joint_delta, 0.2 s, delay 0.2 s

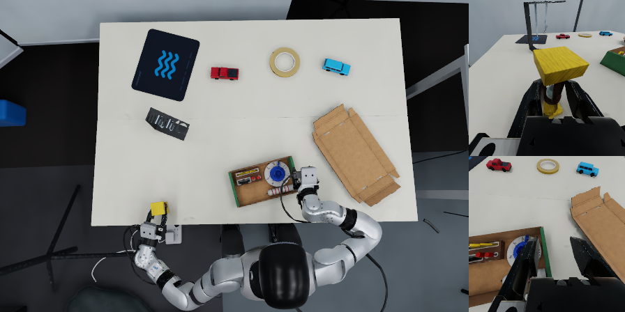R joints -39 -60 36 -42 105 27 -78, 290 -123 112, 76 1 -65, 4 -100 4, 47. L joints 26 43 34 22 -48 -16 -59, 176 374 74, 94 -25 -24, -25 -97 2, 33. Camera 224 109 1222, 11 0 -99, -4 -100 0

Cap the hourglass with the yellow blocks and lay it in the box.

R457468577537455623469501 L513506510506501499501467
